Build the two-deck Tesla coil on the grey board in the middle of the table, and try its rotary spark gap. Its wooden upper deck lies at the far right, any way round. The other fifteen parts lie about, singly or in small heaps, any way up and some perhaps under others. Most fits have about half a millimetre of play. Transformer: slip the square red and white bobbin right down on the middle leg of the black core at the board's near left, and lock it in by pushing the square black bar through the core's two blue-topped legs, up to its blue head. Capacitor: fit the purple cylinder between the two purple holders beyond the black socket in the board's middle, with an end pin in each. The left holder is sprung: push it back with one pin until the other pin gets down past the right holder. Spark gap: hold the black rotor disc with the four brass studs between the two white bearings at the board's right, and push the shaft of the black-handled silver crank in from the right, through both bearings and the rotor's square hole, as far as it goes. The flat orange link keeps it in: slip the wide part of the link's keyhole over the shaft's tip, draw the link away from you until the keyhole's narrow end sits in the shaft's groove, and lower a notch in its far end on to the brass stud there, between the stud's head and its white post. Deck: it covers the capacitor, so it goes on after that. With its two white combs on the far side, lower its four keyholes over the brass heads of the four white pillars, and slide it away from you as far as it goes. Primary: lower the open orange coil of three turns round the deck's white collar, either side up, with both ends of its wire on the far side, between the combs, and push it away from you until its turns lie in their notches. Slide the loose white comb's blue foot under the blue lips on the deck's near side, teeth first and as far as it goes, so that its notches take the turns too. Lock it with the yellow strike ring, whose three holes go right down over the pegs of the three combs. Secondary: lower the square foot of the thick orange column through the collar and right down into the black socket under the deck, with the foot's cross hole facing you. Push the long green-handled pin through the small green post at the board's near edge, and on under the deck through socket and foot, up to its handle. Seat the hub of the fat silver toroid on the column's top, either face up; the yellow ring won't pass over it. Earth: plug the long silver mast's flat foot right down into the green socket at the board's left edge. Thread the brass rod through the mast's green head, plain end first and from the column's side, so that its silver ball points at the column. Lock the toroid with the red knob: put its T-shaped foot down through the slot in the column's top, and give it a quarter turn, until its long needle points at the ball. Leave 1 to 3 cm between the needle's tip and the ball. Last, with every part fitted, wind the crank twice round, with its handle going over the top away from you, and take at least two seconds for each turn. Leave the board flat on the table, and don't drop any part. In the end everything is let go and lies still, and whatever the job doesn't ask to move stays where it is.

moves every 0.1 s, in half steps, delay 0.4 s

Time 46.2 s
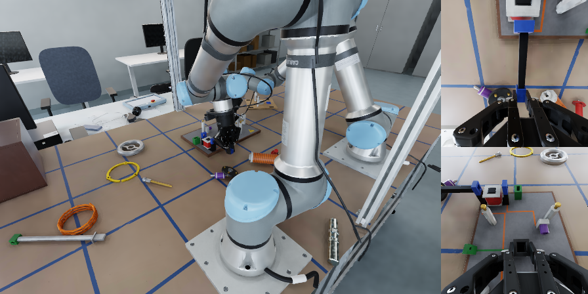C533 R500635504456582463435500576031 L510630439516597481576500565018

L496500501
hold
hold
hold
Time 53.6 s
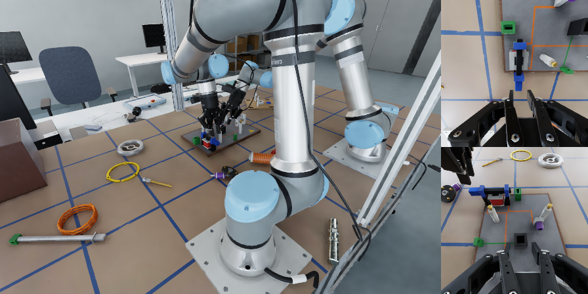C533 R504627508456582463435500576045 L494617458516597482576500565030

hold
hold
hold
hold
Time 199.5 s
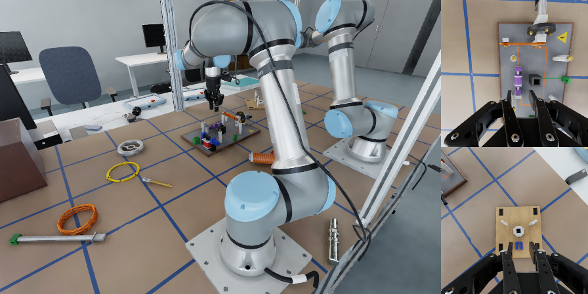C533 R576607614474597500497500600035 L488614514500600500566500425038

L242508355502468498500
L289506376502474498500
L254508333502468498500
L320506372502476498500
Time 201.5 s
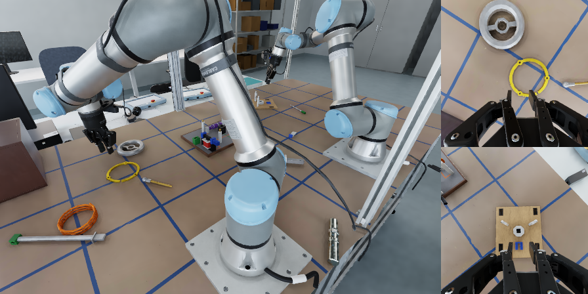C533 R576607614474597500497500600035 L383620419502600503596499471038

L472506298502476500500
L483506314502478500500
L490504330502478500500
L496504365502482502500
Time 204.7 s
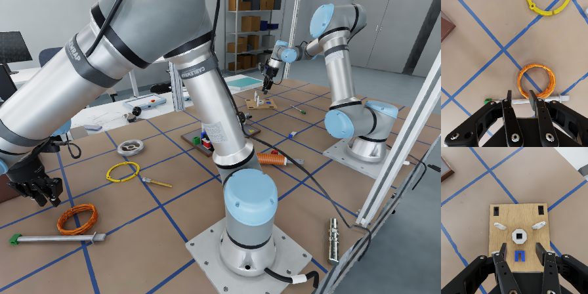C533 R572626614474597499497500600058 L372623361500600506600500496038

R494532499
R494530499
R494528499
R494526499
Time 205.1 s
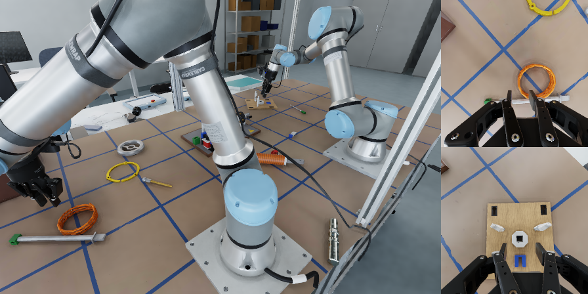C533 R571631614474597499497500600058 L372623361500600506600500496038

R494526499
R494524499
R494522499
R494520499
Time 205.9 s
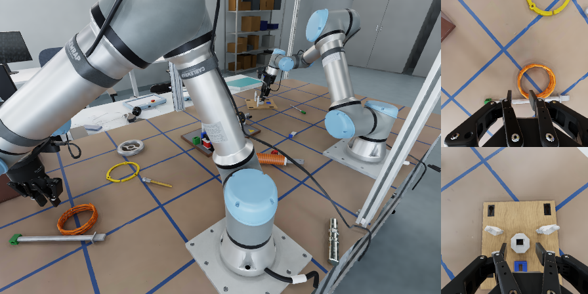C533 R570636614474597499497500600058 L372623361500600506600500496038

R496514497
R498512500
R498512500
R498512500
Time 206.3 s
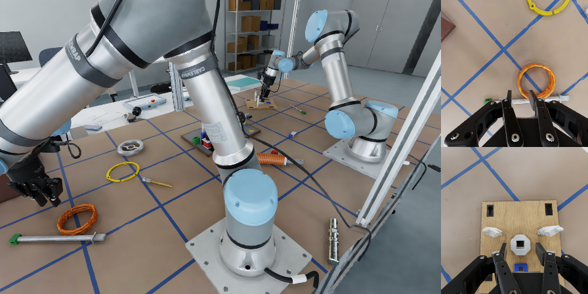C533 R569638614474597499497500600058 L372623361500600506600500496038

R498512500
R498512500
R498510498
R496510497
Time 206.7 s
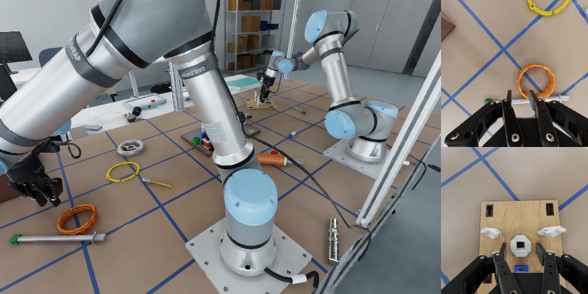C533 R569639614474597499497500600058 L372623361500600506600500496038

R496510497
R496512497
R498512498
R498510498
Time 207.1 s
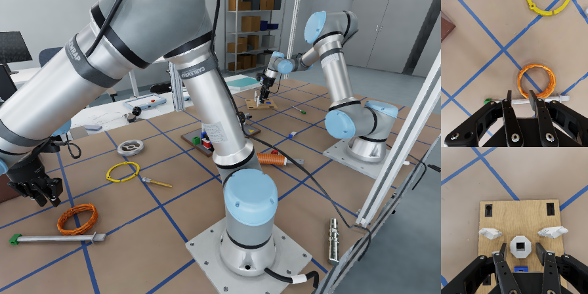C533 R569640614474597499497500600058 L372623361500600506600500496038

R500508498
R500506498
R500504500
hold
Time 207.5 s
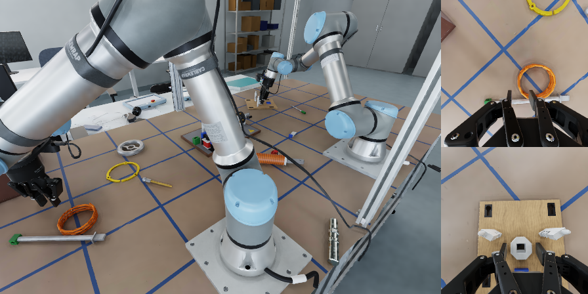C533 R569641614474597499497500600058 L372623361500600506600500496038

hold
hold
hold
hold
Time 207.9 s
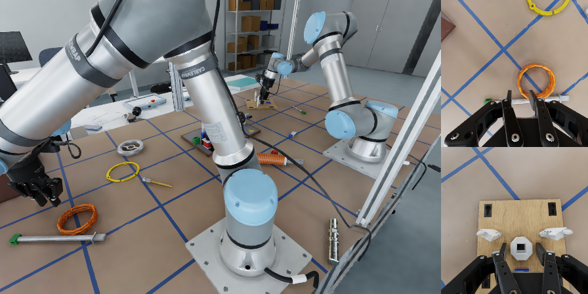C533 R569642614474597499497500600058 L372623361500600506600500496038

hold
R500498500502500500460
R500498500500500500460
R500498500500500500460
hold
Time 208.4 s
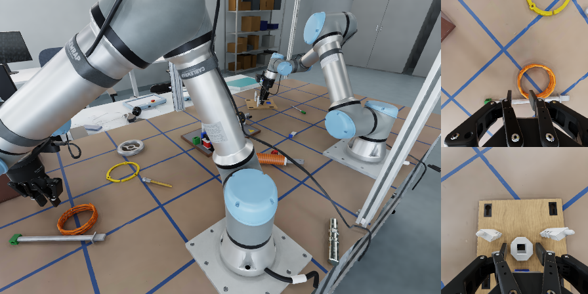C533 R569642614474597499497500600058 L372623361500600506600500496038

R500500498500500500460
R500500498500500500460
R500500498500500500460
R500500498500500500460
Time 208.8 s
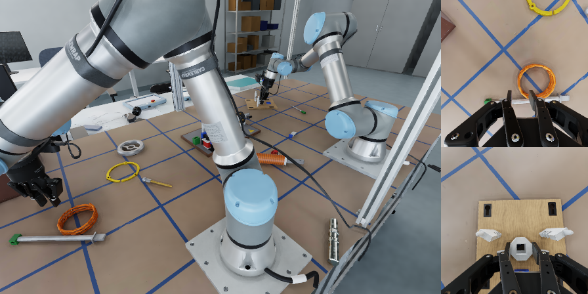C533 R569642614474597499497500600041 L372623361500600506600500496038

hold
hold
hold
hold
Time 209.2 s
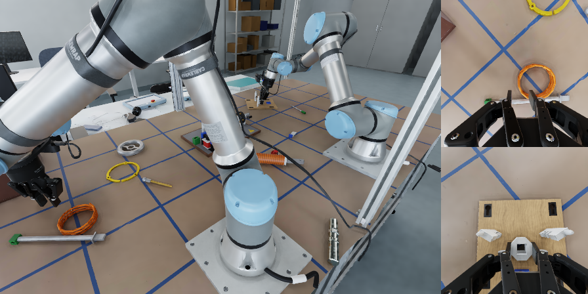C533 R569642614474597499497500600041 L372623361500600506600500496038

R500488502
R500476502
R500464502
R499462504
R499456504
R499454504
R499452504
R499448504
R499448504
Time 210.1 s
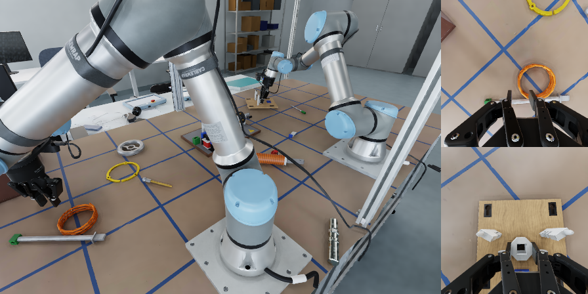C533 R569639613475597499497501600041 L372623361500600506600500496038

R499458504
R499470504
R499480504
R499488504
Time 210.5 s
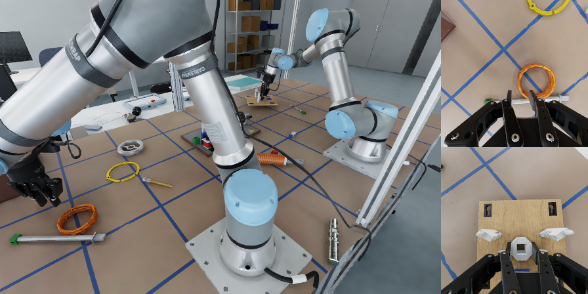C533 R569633613475597499497501600041 L372623361500600506600500496038

R499492504
R500496502
hold
hold
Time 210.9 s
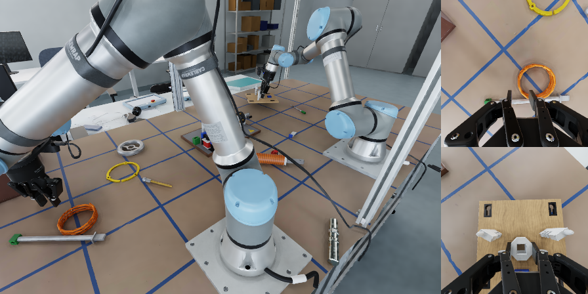C533 R569630614474597499497500600041 L372623361500600506600500496038

hold
hold
hold
hold
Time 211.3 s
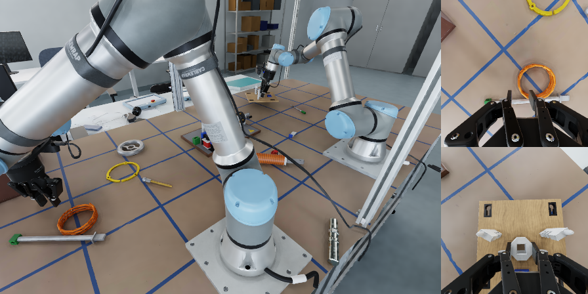C533 R568629614474597499497500600041 L372623361500600506600500496038

hold
R500504498
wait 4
R496500497
R486498489500502500490
R470494476498506498490
R448488460499512496490
R427480442497516495490
R406472424497520493490
R389468405498526491490
R376464386498530491490
R366458368498534489490
R361454351500536490490
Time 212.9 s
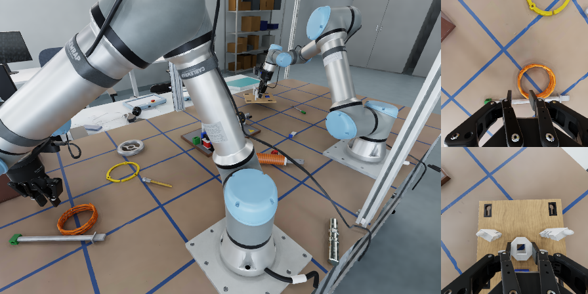C533 R562629608476597499502501600041 L372623361500600506600500496038

R357452336499540492490
R355448323501542492490
R360446312503544494490
R364444300505546495490
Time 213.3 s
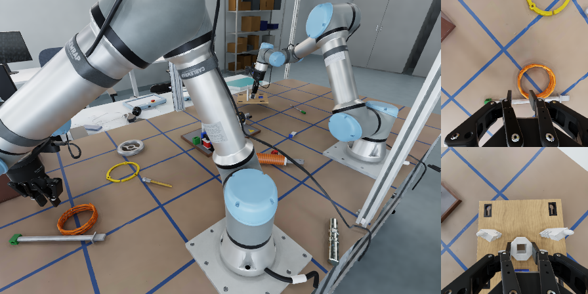C533 R547625594480598500514503599041 L372623361500600506600500496038

R373444294505546497490
R382442289506548499490
R392442287508548501490
R404444289508546503490
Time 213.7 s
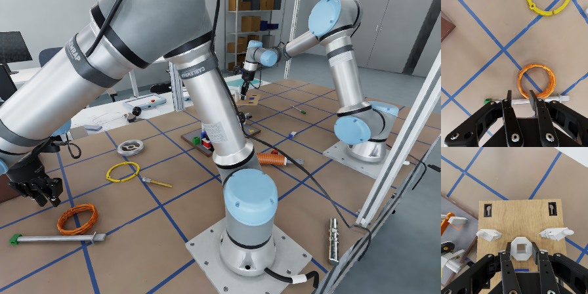C533 R529619573484599504532501595041 L372623361500600506600500496038

R418444294507546505490
R428446302507544507490
R441448312507540507490
R451452324506538509490
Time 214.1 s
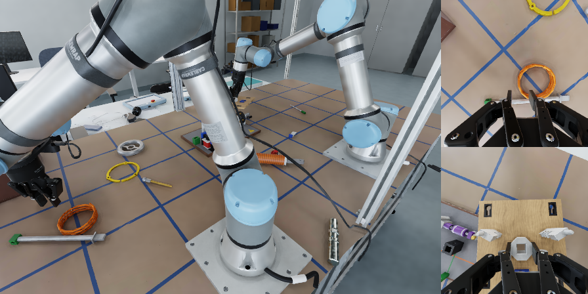C533 R515613547486599509550499587041 L372623361500600506600500496038

R462456341506534509490
R471460358504530509490
R477466380504526509490
R483472405502520509490
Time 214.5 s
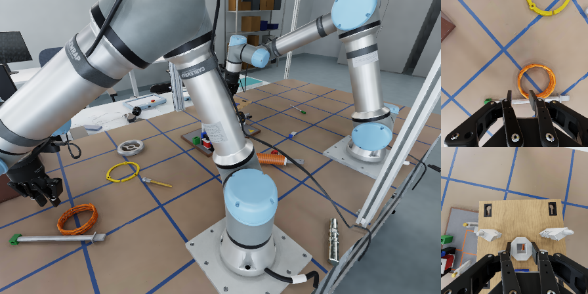C533 R507607524486598514565498576041 L372623361500600506600500496038

R488478433503514507490
R493484458501508504490
R496488475502506502490
R498492487
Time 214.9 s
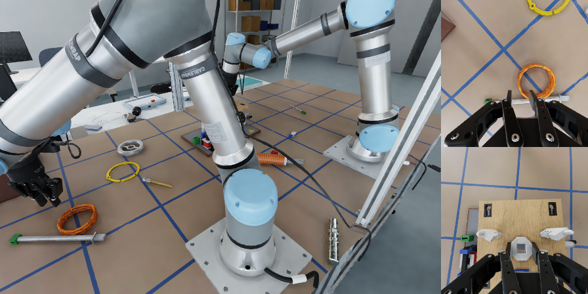C533 R503603507485597518573499568041 L372623361500600506600500496038

R499494494
R501494496
R500494498
R500494498
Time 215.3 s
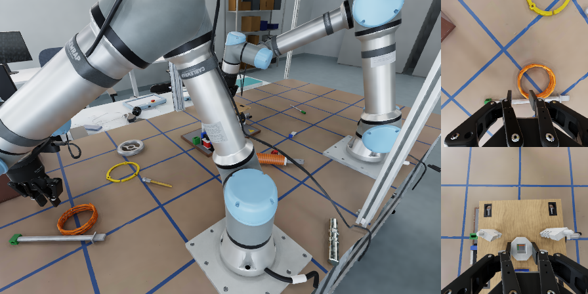C533 R503602502484597519576500565041 L372623361500600506600500496038

hold
hold
hold
hold
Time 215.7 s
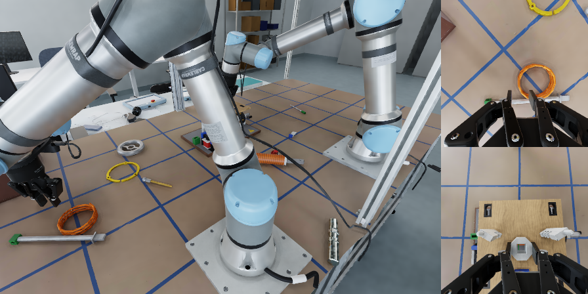C533 R503601502484597519576500565041 L372623361500600506600500496038

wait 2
R500514502
R500526502
R500536502
R500538500
R500542500
R500544500
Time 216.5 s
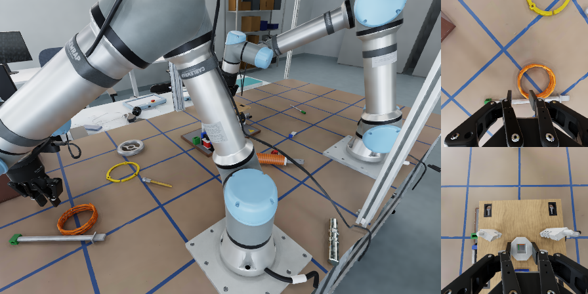C533 R502601502483597520576500565041 L372623361500600506600500496038

R502546500
R502546500
R502544500
R502538500
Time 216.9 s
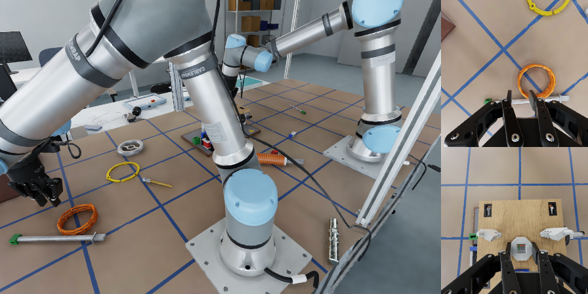C533 R502605502483597520576500565041 L372623361500600506600500496038

R502534500
R502532500
R502532502
R502530502
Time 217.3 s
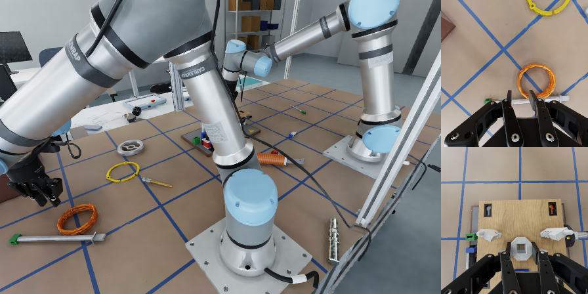C533 R502610502483597520576500565041 L372623361500600506600500496038

R500530502
R500524500
R500522500
R502520500
